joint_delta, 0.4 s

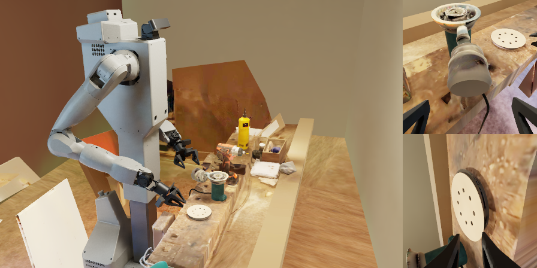R joints 38 -21 4 110 -107 6 -9, 365 -272 47, 87 6 -50, -50 -3 -87, 23. L joints -35 23 -27 -119 0 13 2, 301 7 115, 72 -54 -42, -60 -80 0, 89. Camera 955 -1660 944, -32 88 -34, 94 34 0

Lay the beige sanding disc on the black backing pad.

R532497493529503501499501 L500500500500500500500501
